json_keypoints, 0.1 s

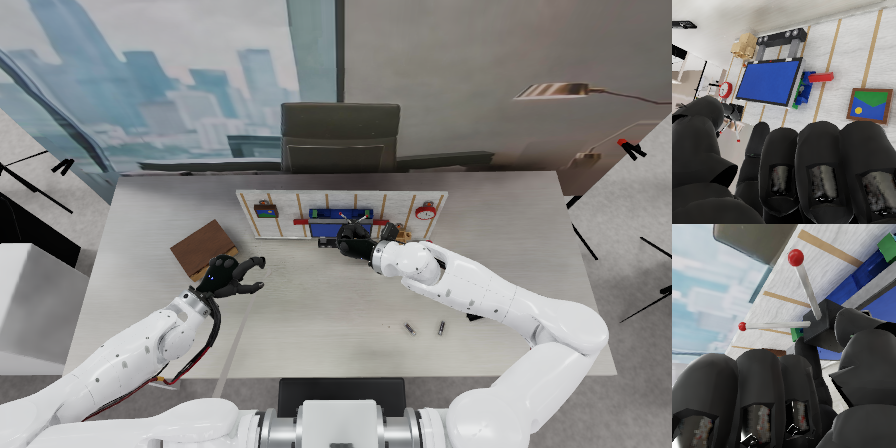R 491 -41 279, 81 -6 -58, -11 -99 -4, 23, tips -17 -131 192, -8 -161 192, -19 -118 105, -9 -115 98, 5 -116 88. L 368 193 279, 3 -86 -52, 99 -5 15, 31, tips -22 135 201, -15 169 194, -13 122 113, 1 121 103, 13 122 91. Camera 22 -5 1233, 45 1 -89, -2 -100 -2
{"right": {"points": [393.9, -34.0, 349.3, 493.4, -19.6, 280.2, 488.8, -62.8, 278.3], "thumb": [-17.3, -131.2, 191.9], "index": [-8.3, -160.9, 191.6], "middle": [-19.0, -117.5, 104.6], "ring": [-8.5, -115.4, 98.4], "little": [4.8, -116.2, 88.0]}, "left": {"points": [364.1, 295.5, 340.9, 393.5, 191.5, 282.8, 342.9, 194.1, 275.2], "thumb": [-21.8, 135.1, 200.7], "index": [-14.9, 169.1, 193.6], "middle": [-12.9, 121.8, 113.3], "ring": [1.4, 121.0, 102.8], "little": [13.3, 122.0, 90.5]}}

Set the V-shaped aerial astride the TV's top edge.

{"right": {"points": [403.6, -17.4, 348.1, 506.8, -14.0, 286.2, 505.3, -33.9, 285.7], "thumb": [-17.4, -131.2, 191.9], "index": [-8.3, -161.0, 191.6]}, "left": {"points": [364.3, 295.6, 340.8, 394.4, 191.5, 282.8, 342.2, 194.1, 275.1], "thumb": [-21.5, 135.1, 200.6], "index": [-14.6, 168.7, 193.4], "ring": [1.2, 121.0, 102.6], "little": [13.2, 122.0, 90.4]}}
